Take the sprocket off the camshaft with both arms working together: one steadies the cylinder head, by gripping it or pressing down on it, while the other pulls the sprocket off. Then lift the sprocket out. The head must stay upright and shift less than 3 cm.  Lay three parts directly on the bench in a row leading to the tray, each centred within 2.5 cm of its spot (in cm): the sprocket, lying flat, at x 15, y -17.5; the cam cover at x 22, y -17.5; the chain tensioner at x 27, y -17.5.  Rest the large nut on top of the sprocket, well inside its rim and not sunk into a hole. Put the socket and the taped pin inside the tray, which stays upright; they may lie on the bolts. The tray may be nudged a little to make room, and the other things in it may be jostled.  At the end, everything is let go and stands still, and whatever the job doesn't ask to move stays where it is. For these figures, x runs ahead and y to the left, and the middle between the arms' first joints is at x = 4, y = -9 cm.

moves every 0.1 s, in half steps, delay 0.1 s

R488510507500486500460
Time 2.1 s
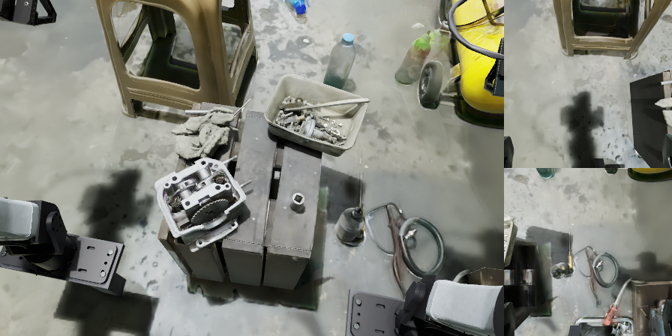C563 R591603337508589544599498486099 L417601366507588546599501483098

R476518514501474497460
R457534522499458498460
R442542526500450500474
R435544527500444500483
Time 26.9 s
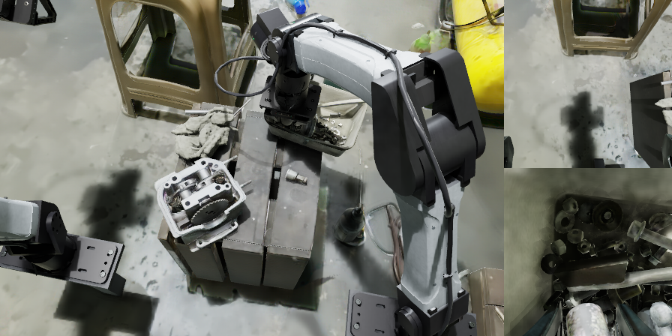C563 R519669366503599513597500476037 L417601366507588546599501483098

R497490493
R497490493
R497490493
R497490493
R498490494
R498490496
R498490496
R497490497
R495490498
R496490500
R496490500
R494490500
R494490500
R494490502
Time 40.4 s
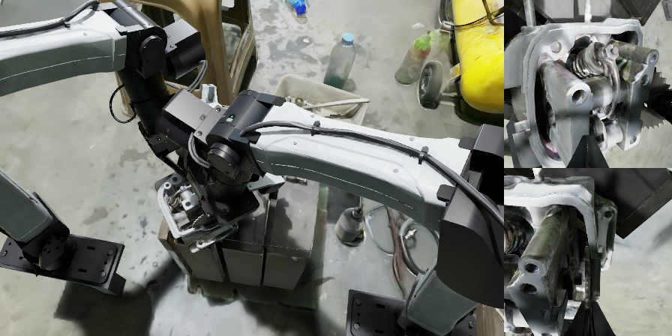C563 R485650309477597491553505416003 L474648324528586457547449428000

R506458508491496493499 L497538514507502508500
R505448513503494501499 L497538514507502508500
R506446521513494505499 L497538514507502508500
R522460521526494511499 L495538515507502508500
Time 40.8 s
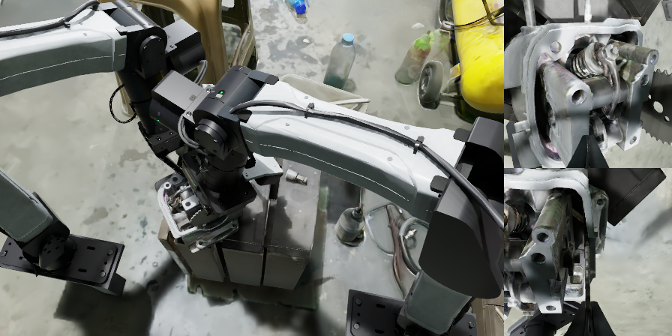C563 R486645307480597486555500417003 L474648324528586457547449428000

R532462526538492519499 L495538513507502508500
R542474524546492522499 L491530510506502510500
R542486528552490522499 L485524506503504512500
R533498534555490523499 L485504515506506510500
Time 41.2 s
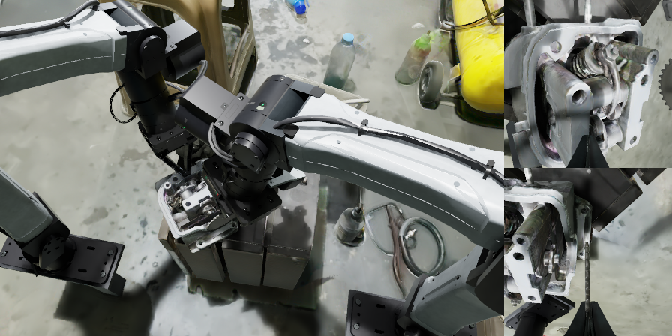C563 R494641305474596494558510419003 L474648324528586457547449428000

R530502537557490524499 L486484525509508507500
R527504541558490526499 L486472545517514504524
R526502541559492528499 L487460564525520498524
R526504541559492528499 L487466585533524491517
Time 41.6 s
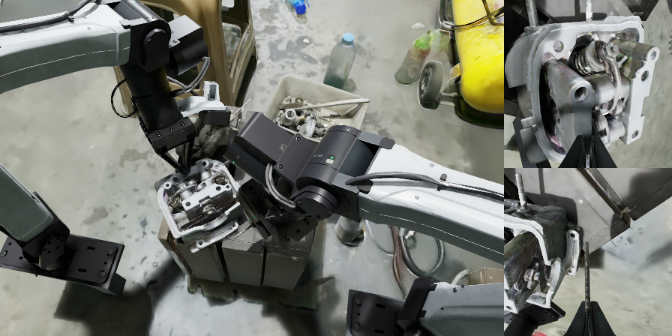C563 R504645302467594509561529426003 L474647327525587457544451425015

R527504541559492528499 L486478597537528489500
R525504540558492526499 L483492600539532489500
R523502540556494527499 L487496605540534488500
R515502541551496524499 L488496609544534486500
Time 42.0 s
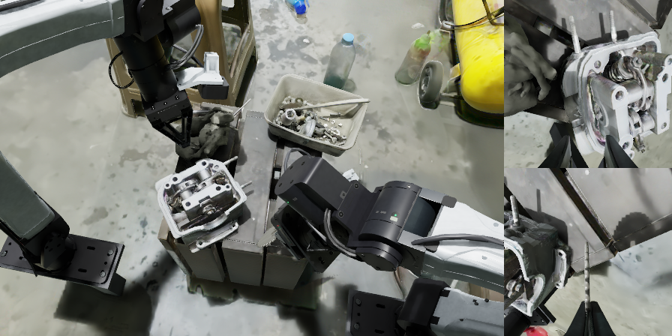C563 R514651300457587523561547436003 L472644339526591467531459414023

R509502542548498522499 L494496617547534483500
R495488545539502516499 L496496590538526487500
R491488547535504516499 L496502590537522489500
R490490545532504515498 L495508593535522490500
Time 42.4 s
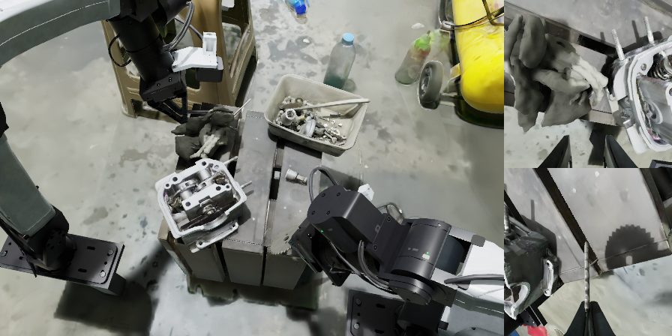C563 R518657299450581531560558445003 L471645352529593477515472405023

R493498542532504515499 L492518596535518490500
R495498541531504513499 L489524595533516491500
R490492543529506514499 L488526583529514492500
R488488544529506512499 L489530574526512494500
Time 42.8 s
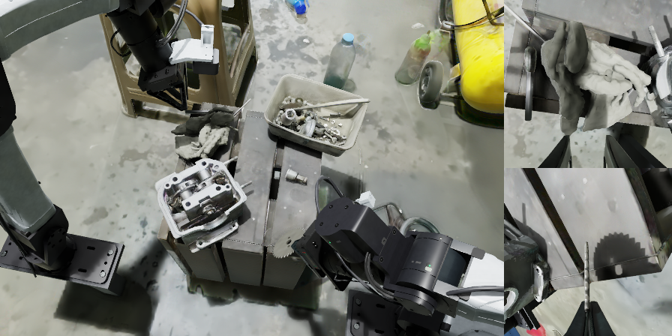C563 R520663299448579534560561449003 L469649362532593484506481402023

R485486543527506513498 L490530565523510497500
R489488541524508512499 L489532558519506499500
R493492540523508508498 L491530551516506498500
R494496537519508505499 L490530545514504498500
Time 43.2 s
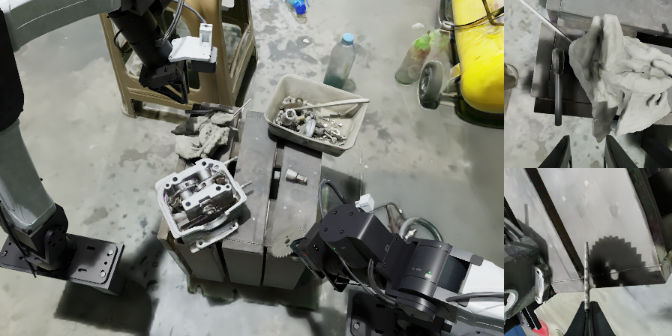C563 R520664300445575536558566451003 L469653367533593487501486401023

R497494534519508503498 L492520538513502499500
R498494533516508502498 L494518533513500499500
R500494532515508500499 L495518530513500499500
R502492532515508500499 L494516528511500500500
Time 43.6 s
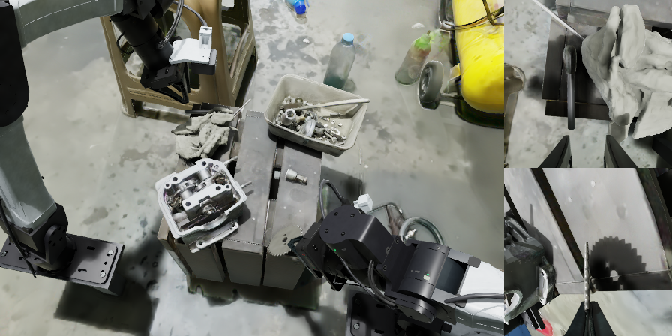C563 R519664300444573538556568453003 L468656370534593489499489401023

R501492530514508498499 L495516526509498501500
R501492530514508498499 L495518526509498501500
R501492530513508499499 L495514524507498501500
R501492523511506500540 L496516521507498501500
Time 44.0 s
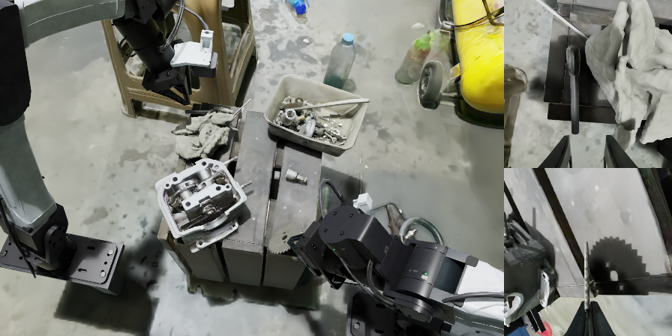C563 R519664302445573541556568454003 L469659370534593489498489401023

R501492517507504501540 L498516520507496501500
R497492508506502504540 L498512520507496501500
R493488503502500506540 L497508519507496501500
R494490500502500506538 L497504519507496501500
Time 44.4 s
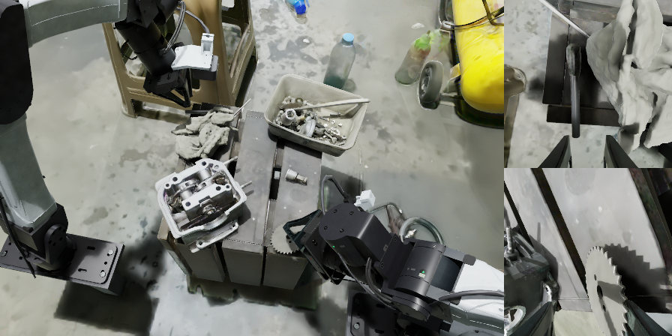C563 R520664304447572544556569455057 L469661371534593489498490401023

R495494498499498503519 L497504519507496501500
R495496498 L496502517507496501500
R495496498 L496502517507496501500
R495494498 L495502515505496502500
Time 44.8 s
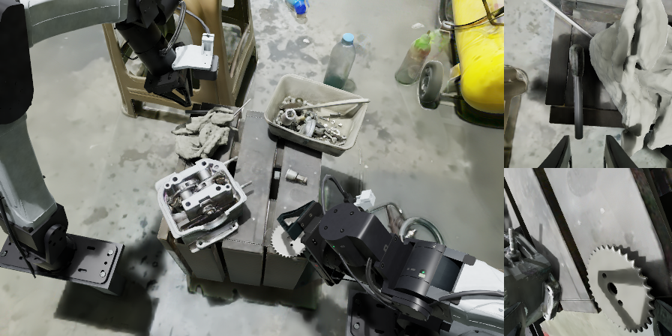C563 R520664304447572545556569455085 L469661371534593490498491400023

R495494498 L496500512
R495494498 L497500508
R495496498 L496500506
R496496500 L498498505
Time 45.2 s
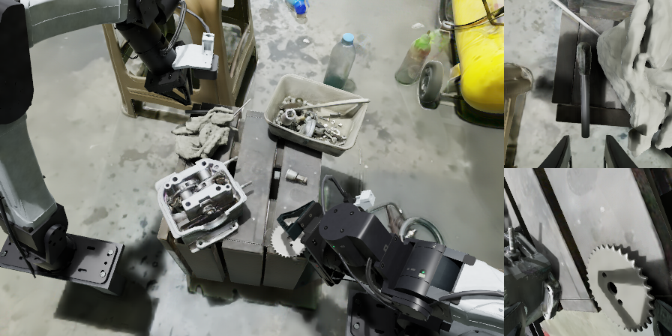C563 R520664304447572544556569455085 L469661373534594493498493400023

R496494500
R496494502
R496494502
R498496501
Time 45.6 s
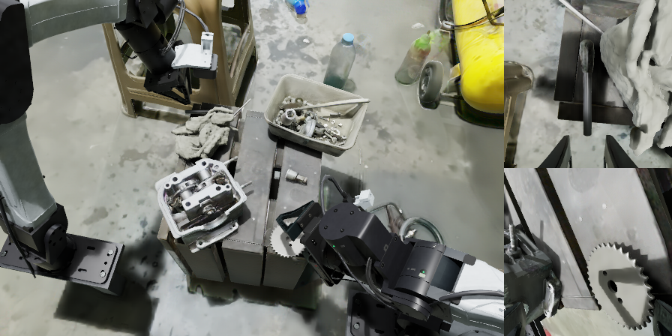C563 R519663304446572544556570455085 L468661373533594493499493400023

hold
hold
hold
hold
hold
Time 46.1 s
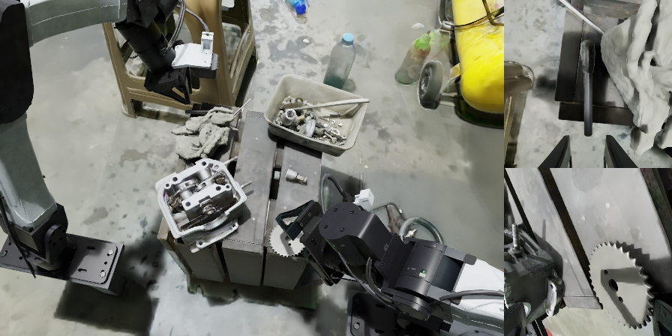C563 R519663304445571544556570455085 L468661373533594493499493400023

hold
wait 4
R514506488498500496500
R527512476494496492500
R532504467493486488500
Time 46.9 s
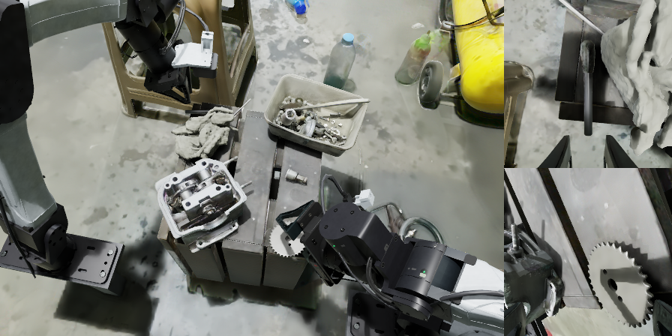C563 R520662303445571544555570455085 L468661373533594493499493400023

R534500462491478484500
R535480479485472478460
R536468498480472473460
R533458517479472470460
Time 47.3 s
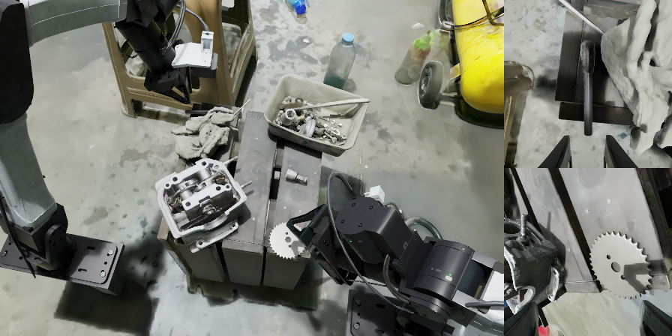C563 R524655305446574540559567456046 L468661373533594493499493400023

R524460516477464470475
R522472523475462471484
R526478531474462474500
R517496510479468480500
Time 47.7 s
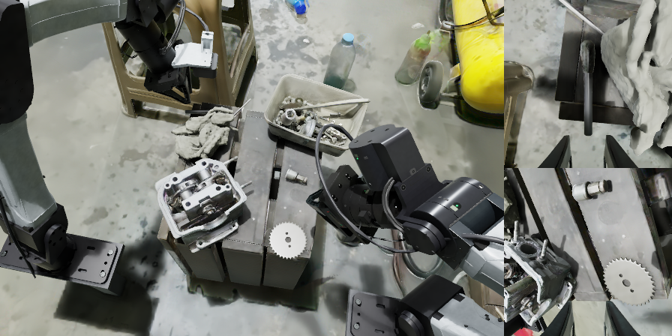C563 R527647314453583532570556456022 L468661373533594493499493400023

R520506511480470482500
R522510517478470483500
R528510542475474482500
R529512551475474482500
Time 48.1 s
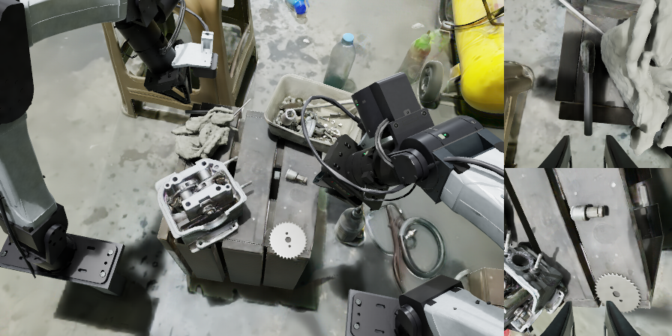C563 R530645322460589520579545459022 L468661373533594493499493400023

R526512548476474484500
R524514548479474485500
R517514525483478490500
R521522524483482490500
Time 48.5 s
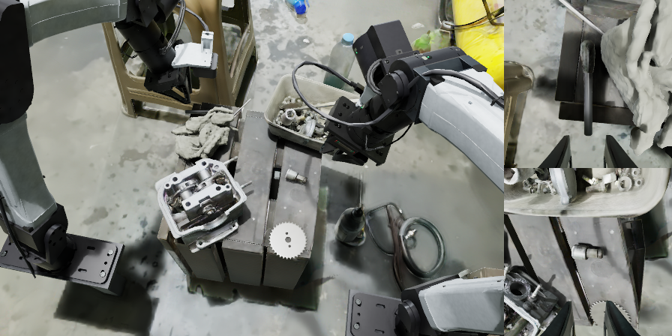C563 R533646336466593511586535463022 L468661373533594493499493400023

R523528525483484490500
R524538538487488490500
R523546536490490491500
R522548523493492492500
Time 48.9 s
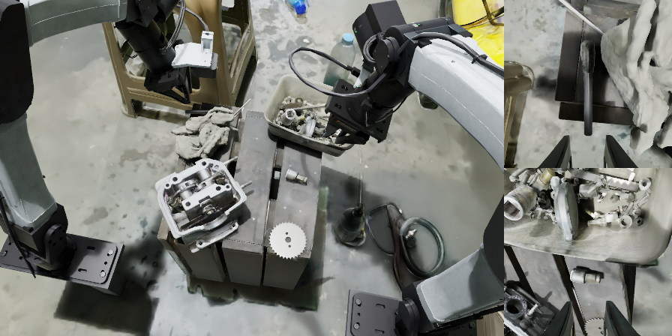C563 R536648344469595506589531466022 L468661373533594493499493400023

R520544522496494495500
R517544519496496495500
R512544514494496496500
R511542511492494497500
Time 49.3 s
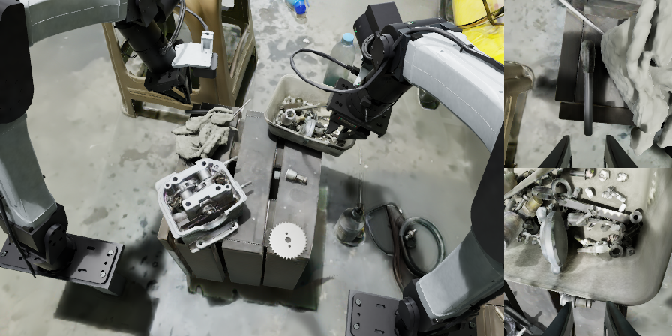C563 R538654349472596506590529467022 L468661373533594493499493400023

R509540507493496499500
R509530501493496499500
R507528497493496499500
R507530495492496497500
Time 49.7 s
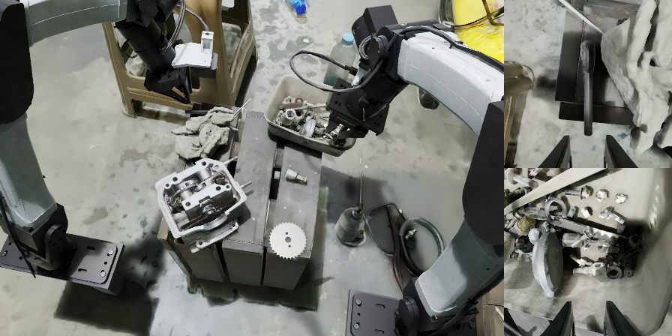C563 R539658352472596506591528469022 L468661373533594493499493400023

R506528493490496497500
R506530493490498497500
R506528493491498499500
R505526491491498499500
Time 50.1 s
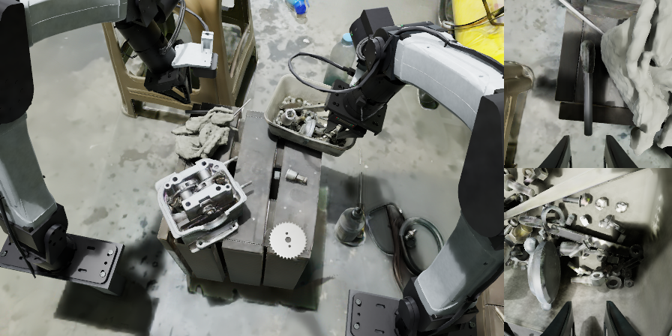C563 R539660354473596506591527469022 L468661373533594493499493400023

R504528490488498498500
R504530488488496498500
R505526485488496498500
R504520483488496498500
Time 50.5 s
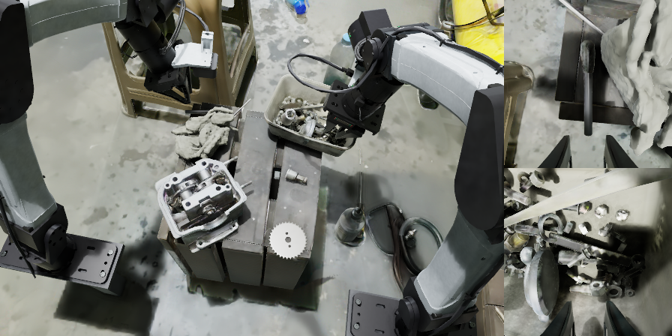C563 R539662355473596505591527469022 L468661373533594493499493400023

R504516483489498500500
R504516483491498499500
R505518481488498498500
R505518481488498498500
